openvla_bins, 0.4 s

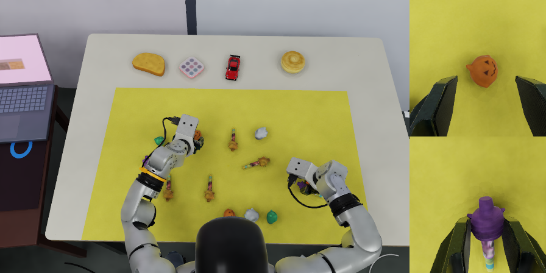R 298 152 986, -16 36 92, 49 -78 39, 26. L -36 0 1007, 25 -29 92, 94 31 -16, 51. Camera 972, 0 -43 -90

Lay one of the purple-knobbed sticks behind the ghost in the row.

120 119 109 129 110 86 0 128 128 128 128 128 128 166
